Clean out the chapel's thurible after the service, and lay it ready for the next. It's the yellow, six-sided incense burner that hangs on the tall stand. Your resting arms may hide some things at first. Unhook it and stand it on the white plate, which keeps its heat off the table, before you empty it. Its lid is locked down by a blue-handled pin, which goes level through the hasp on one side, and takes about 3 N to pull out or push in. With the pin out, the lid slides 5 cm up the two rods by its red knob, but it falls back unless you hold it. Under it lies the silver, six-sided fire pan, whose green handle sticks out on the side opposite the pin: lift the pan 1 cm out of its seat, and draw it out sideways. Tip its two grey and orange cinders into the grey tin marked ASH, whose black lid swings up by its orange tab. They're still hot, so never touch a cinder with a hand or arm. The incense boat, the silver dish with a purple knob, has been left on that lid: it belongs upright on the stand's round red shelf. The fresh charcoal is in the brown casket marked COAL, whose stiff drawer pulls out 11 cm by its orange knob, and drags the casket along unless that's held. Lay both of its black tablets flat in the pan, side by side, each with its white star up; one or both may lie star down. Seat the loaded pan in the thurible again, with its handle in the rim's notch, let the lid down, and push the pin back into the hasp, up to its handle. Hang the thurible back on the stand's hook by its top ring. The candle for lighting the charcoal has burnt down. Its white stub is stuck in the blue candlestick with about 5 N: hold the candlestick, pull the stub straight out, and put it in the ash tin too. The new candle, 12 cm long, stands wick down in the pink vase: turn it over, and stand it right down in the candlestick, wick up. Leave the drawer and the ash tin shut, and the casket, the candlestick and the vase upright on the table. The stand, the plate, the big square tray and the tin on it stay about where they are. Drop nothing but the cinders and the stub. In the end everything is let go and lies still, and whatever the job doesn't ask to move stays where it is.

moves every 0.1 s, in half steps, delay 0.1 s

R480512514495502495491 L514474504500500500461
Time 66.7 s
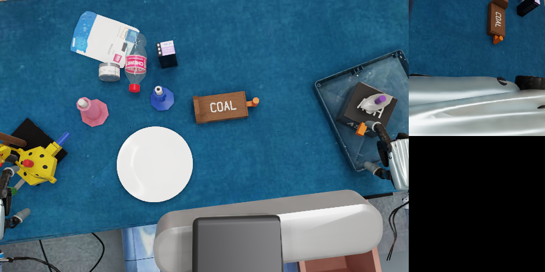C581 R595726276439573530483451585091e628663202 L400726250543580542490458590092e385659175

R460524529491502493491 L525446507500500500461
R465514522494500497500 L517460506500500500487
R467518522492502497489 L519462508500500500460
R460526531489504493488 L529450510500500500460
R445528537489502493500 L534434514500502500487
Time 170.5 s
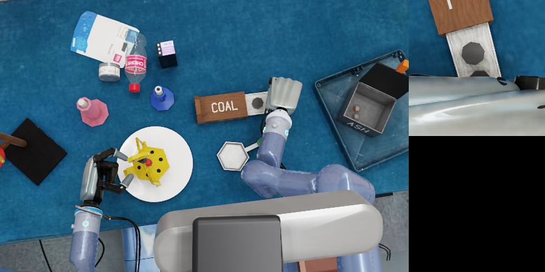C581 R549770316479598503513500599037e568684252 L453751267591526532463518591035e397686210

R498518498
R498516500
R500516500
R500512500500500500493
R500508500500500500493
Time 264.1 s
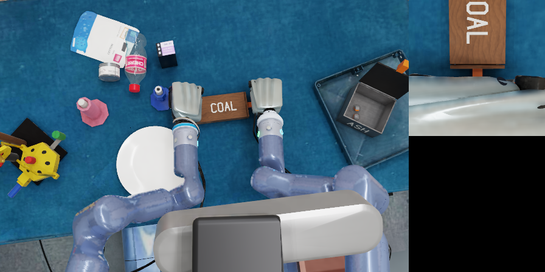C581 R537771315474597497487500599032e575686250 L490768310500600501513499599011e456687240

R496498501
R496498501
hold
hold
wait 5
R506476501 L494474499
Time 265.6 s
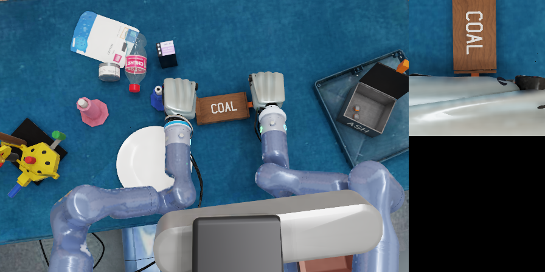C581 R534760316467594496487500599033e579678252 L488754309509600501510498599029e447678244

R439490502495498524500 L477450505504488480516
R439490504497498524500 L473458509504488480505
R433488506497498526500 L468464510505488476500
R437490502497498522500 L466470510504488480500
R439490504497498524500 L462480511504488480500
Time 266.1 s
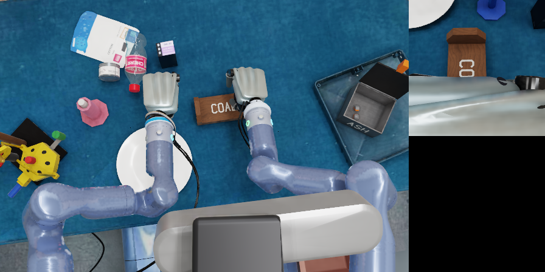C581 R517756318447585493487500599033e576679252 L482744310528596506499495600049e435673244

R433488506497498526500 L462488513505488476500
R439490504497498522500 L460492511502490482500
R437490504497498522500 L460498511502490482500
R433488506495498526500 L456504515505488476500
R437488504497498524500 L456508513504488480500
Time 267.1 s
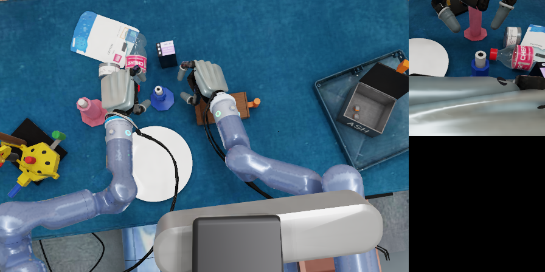C581 R486751321417555487485500599033e566687250 L464745315561577520476493597049e418680235

R470496500499498510500 L486524498502490484500
R488498498 L494522499502492486500
L498522500503490480500
L493528495502490482500
L498516498502494488500
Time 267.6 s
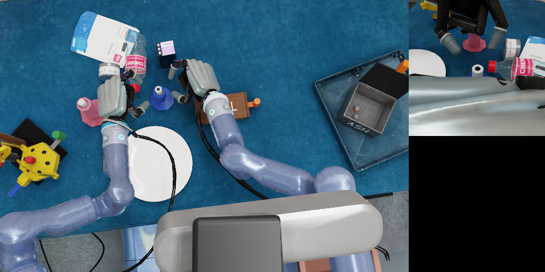C581 R481750321414550486484500599033e564689250 L462751315572564528466497594049e417688231

L498514500501496492500
L498512500503496490500
L496514498501494492500
Re496490503 L498514498501496492500
Re496490503 L498514500501496490500
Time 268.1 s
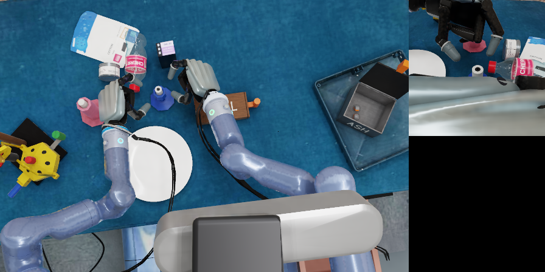C581 R481750321414549486484500599033e564689250 L462755315576557532462499592049e418692228

L496514499501496492500
L498508500
hold
hold
hold
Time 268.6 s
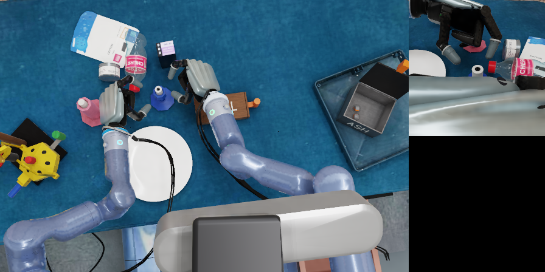C581 R481750321414549486484500599033e563688250 L461757314578553534460500592049e418694226

R486508498 L513508508
R472516496 L527516511
R475512491 L525512507
R477508491 L521512507
R480510497 L517512510
R477512493 L523512507
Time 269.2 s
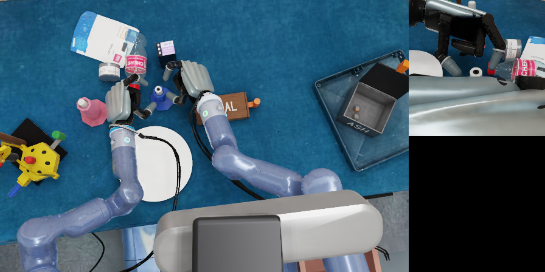C581 R477753321414550487485500599033e558690249 L465760317578553535459500591049e424697228

R483508494 L517508506e522496515
R486504496e480494499 L513506506e520494517
R486504496e480492499 L509506505
R488508497 L509506505
R488508497 L512508503
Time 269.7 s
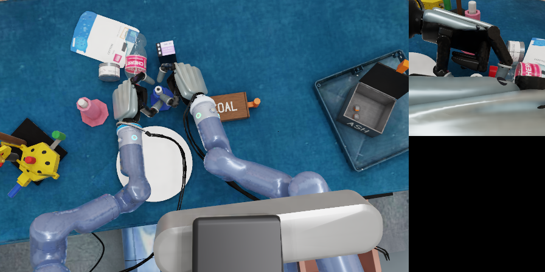C581 R474754320414549487484499599033e553690248 L469762318578553534460500591049e428697230

R487508492 L514508504
R491506495 L510504503
R494504497500500500464 L506502501500500500460e511492509
R496500498500500500464 L502500500500500500460e507492509
R496500498500500500489 L498498502501500504472
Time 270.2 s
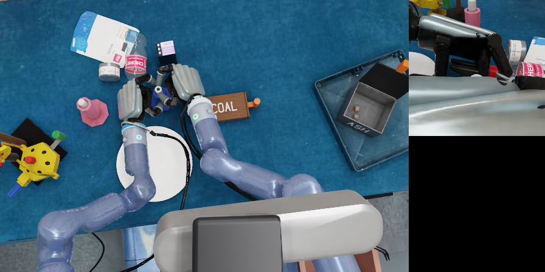C581 R472756320414550487484499599016e551691247 L471763319578552534460501591032e431697231

R496500498498500500489 L496498501502500502474
R498500498498500500489 L498500502500500502474
L498500502500500500474
hold
hold
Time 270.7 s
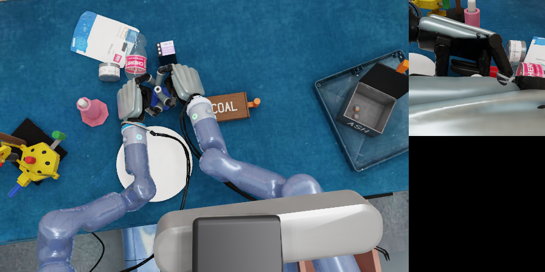C581 R472756320414550487485500599016e551690248 L471763319578553534460500591032e432697231

hold
hold
R498492498
R498482498
R498468498
R496458498
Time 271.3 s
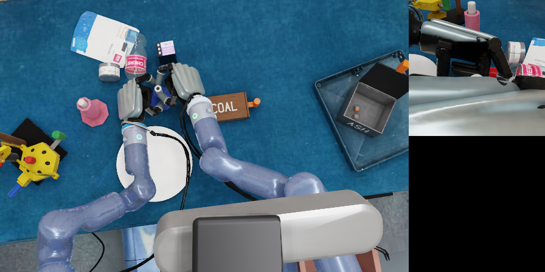C581 R472754320415550487485500599016e552689248 L471763319578552534460500592032e432697231

R496456498
R498456500
R501472504
R501490504
hold
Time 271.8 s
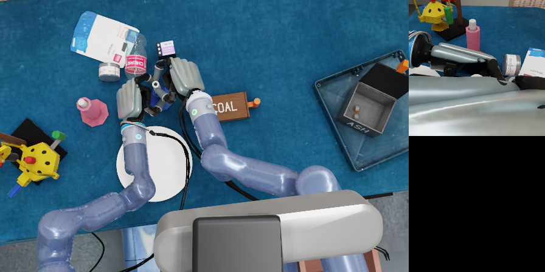C581 R472744320414550487485500599016e555683251 L471763319578553534460500591032e432697231

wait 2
R529502496503500494490
R559502493506502487490
R556502503505504489490
R556500505505504491490 L502500498500500500529
R563504496506502487490 L502500498500500500529
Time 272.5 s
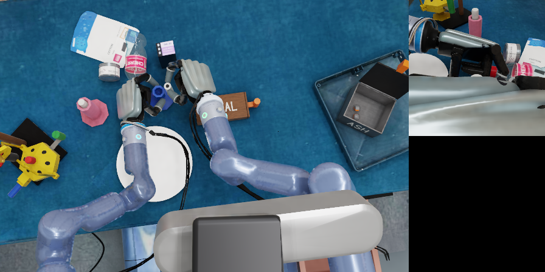C581 R479744319417555489485499599016e560681252 L471763319578553534460500591032e432697231

R579504500508504483490 L502500498500500500518e505490511
R554502503505502489490 L502500500500500500506e507488511
R554502501505502491490
R565502496506502487490
R579504498506504483490
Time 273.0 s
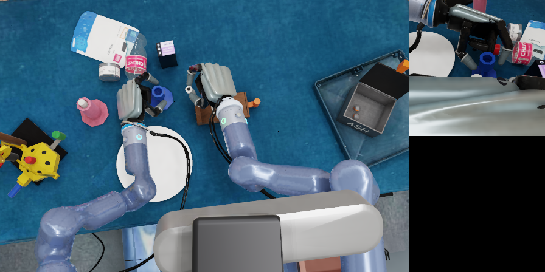C581 R493745317423563491485496599016e569679253 L471763319578553535459500591048e432695233

R554500501505502489490
R554502501505502491490
R565504496506502487490
R579504498506504483490 Le505490509
R553502499505504489490 Le505488511
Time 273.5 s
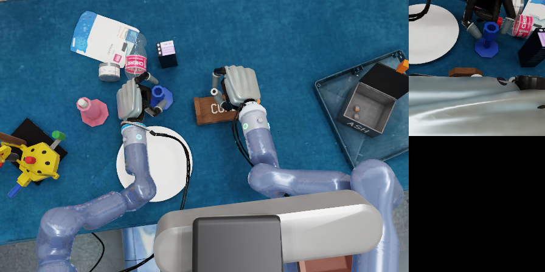C581 R511746316432573496487493599016e579675252 L471763319578552535459500591048e433695233

R553502499505502491490
R563502496506502487490
R581502498506504485490
R553502499505502491490
R553504499505502489490
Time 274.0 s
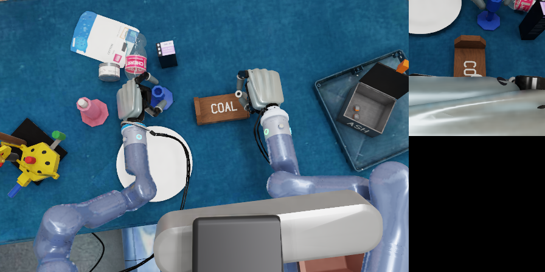C581 R526746315440580501488490599016e586673251 L471763319578553535459500591049e433694234

R561502494506502487490
R579502496506504483490
R555502499505502489490
R551502498505502491490 Le505490509
R563502494506502487490 Le507490509
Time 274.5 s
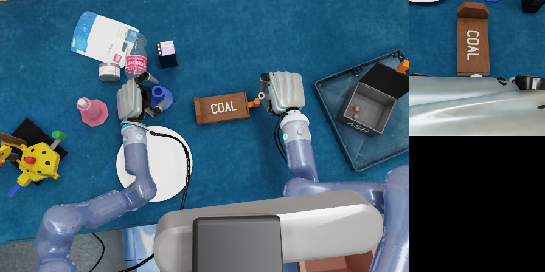C581 R540747314450586506488486598016e592671249 L471763319578552535459500591049e433694234

R579504496506504483490
R553502499505502489490
R551502496505502491490
R563502494506502487490
R579504494506504485490
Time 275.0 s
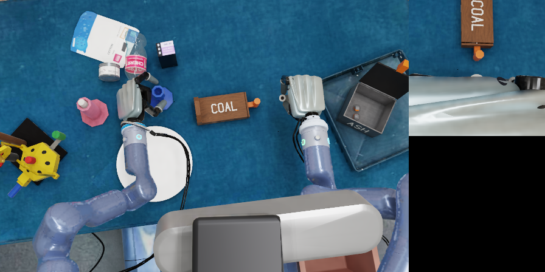C581 R555748312460591511488483598016e598670246 L471763319578553535459500591049e434693235

R551502496503502490490
R551502496503502490490
R561500496506500487490
R577504494506502483490 Le505492507
R553500497505502489490 Le507490509
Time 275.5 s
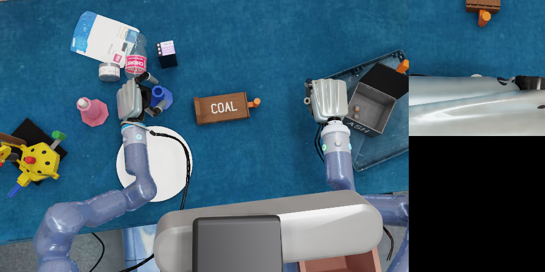C581 R569749311469594514487481597016e603669243 L471763319578553535459500591049e434693235

R553500497505502491490
R565502496506502487490
R579504494506504483490
R551502496505502491490
R551500496505502491490
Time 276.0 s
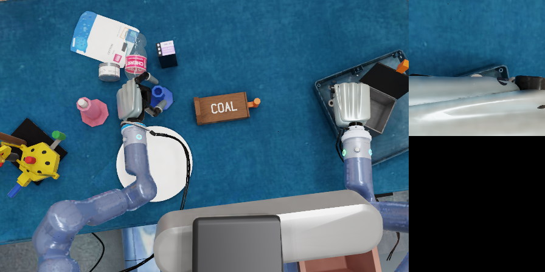C581 R586749310481596519487478597016e607670239 L471763319578553535459500591049e435692236

R555500497505502489490
R559502495505502489490
R545502496503500490490
R537500497503502492490
R529500498503502494490
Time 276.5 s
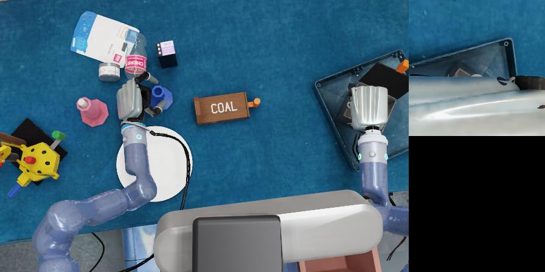C581 R597750309489597523485476596016e610671236 L471763319578553535459500591049e435692236

R525500497503500494490
R520502499 Le505492507
R516500498502500496490 Le507492507
R514500498
R516502498501502496490
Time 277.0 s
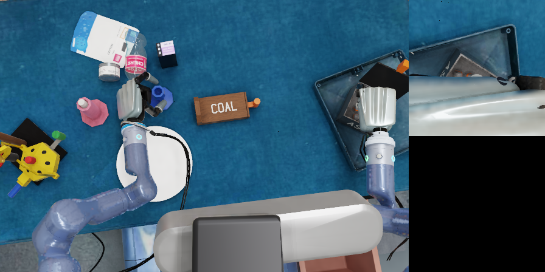C581 R602750309493597525485474595016e611671234 L471763319578553535459500591049e436691237

R516502498
R514502498
R508502499
R504500501
hold
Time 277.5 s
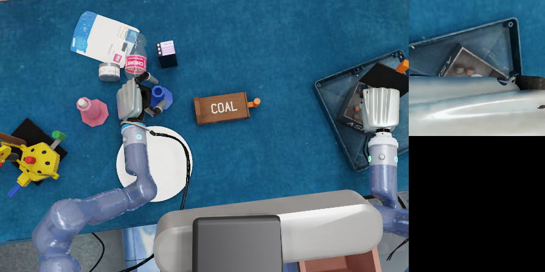C581 R605750308495597525485474596016e612672234 L471763319578553535459500591049e435690237

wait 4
R500520498 L479486489
R501542496 L458472481
R497550494 L442460479498498504500
R497542494 L444454477497496508500
R496524498 L465468488497498506500
R498510498 L473464487492494515486
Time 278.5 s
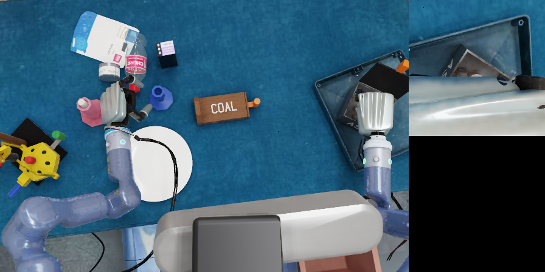C581 R605759308495597525485474596016e610679233 L461755314576555534459500591049e426681239

L476450479483490526486
R500500500500500498530 L472434484482486528491
R498500500500500498530 L467434490484486528500
R498500500502500500519 L456446500485488524500
R498502500500500500506 L446454509487490521500
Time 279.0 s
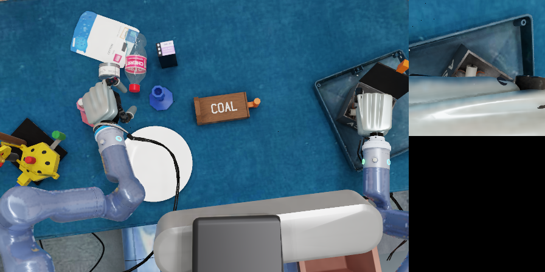C581 R605759308496597526485474595034e610680233 L453743310556577530451502587038e425666243

L448464510490492517500
L452472512490494513500
L445474517490494513500
L437472520490492515500
L464482514495494507500
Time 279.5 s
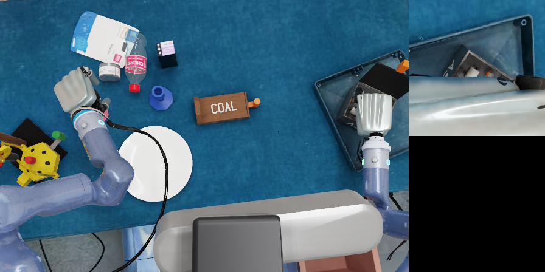C581 R605759308496597526485474595035e610681233 L438735313540588525444502583038e424655243

L462498499493494511500
L445510487488494519500
L441508489490492519500e494506497
L458528481490494515500e498524500
L475546473493494511500
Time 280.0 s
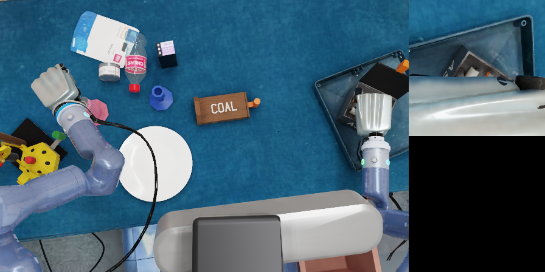C581 R605759308496597525485474595035e610681233 L425735313526594520439500580038e424653243

L485546472491496509500
L494538485495498505500
L501534496
L504534499
L504524501
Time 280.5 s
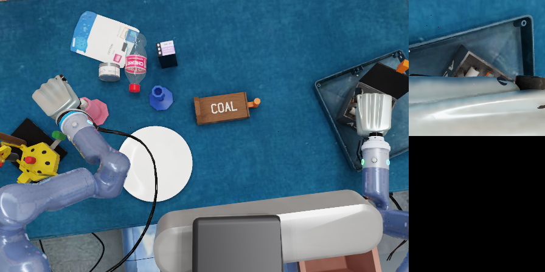C581 R605759308496597525485474595035e610681233 L422744309520596517437499578038e426660244

L506522499
L506520501
L506518501
L504516501
L504518499
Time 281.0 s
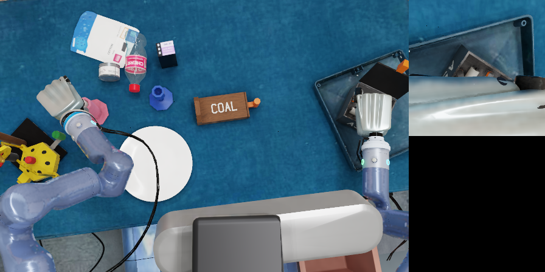C581 R605759308496597525485474595035e610681233 L422748309520596517437499578038e427664244

L506518499
L506514499
L504508501498500500466
L502504500498500500466
L504502499500500500489
